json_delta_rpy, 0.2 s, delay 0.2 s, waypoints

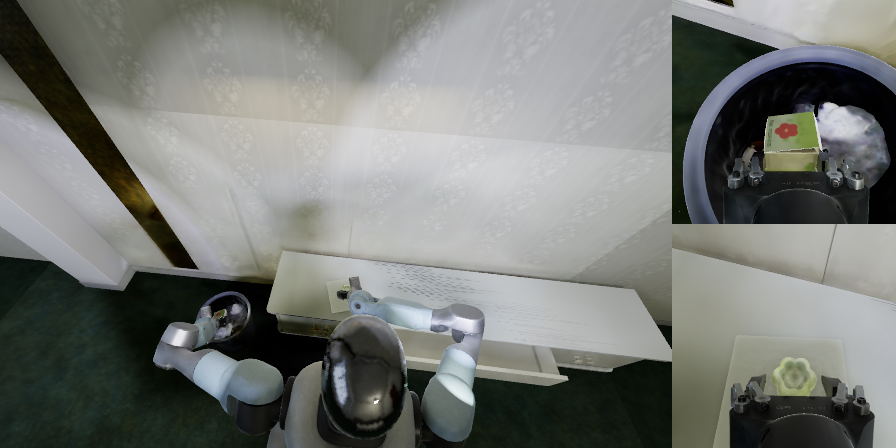R 520 18 336, 54 18 -82, 31 -95 0, 70. L 388 655 100, 43 19 -88, 39 -92 -1, 57. Camera -76 48 1556, 63 4 -77, 10 -99 3

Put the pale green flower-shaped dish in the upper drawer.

{"right": {"position": {"x": -0.1, "y": -0.2, "z": 0.0}, "rotation": {"roll": 0.0, "pitch": 0.1, "yaw": -0.1}, "grip": 0.31}, "left": {"position": {"x": 0.5, "y": 0.0, "z": -1.5}, "rotation": {"roll": 0.5, "pitch": -0.2, "yaw": -0.5}, "grip": 0.50}}
